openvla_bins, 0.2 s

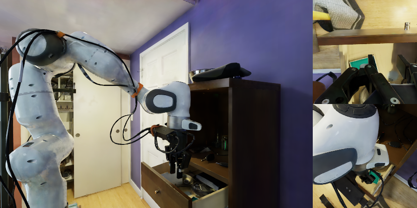R 76 263 582, -4 100 -3, -48 0 88, 40. Camera 511, 0 -100 -1

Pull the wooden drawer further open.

124 154 131 127 127 121 119
